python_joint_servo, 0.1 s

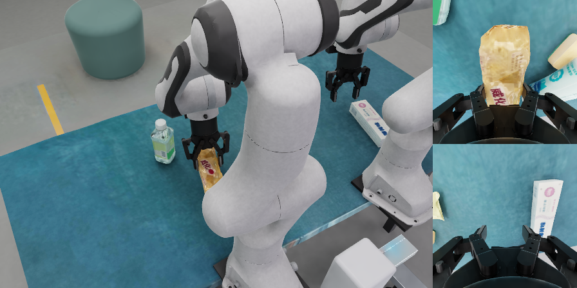R joints -4 -23 -10 -166 -2 128 -34, 265 -302 140, -24 9 -97, -36 -93 0, 64. L joints -7 -2 -4 -155 3 131 -40, 304 195 84, -35 12 -93, -33 -94 1, 58. Camera -314 567 955, 57 -37 -74, -54 -84 0
right.servo_j([-0.065, -0.408, -0.170, -2.891, -0.035, 2.229, -0.601])
right.gripper.move(0.064)
left.servo_j([-0.128, -0.038, -0.076, -2.704, 0.055, 2.292, -0.692])
left.gripper.move(0.058)

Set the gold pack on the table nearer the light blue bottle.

right.servo_j([0.023, -0.384, -0.099, -2.846, 0.066, 2.234, -0.473])
left.servo_j([-0.060, -0.099, -0.013, -2.837, 0.090, 2.395, -0.654])
left.gripper.move(0.018)
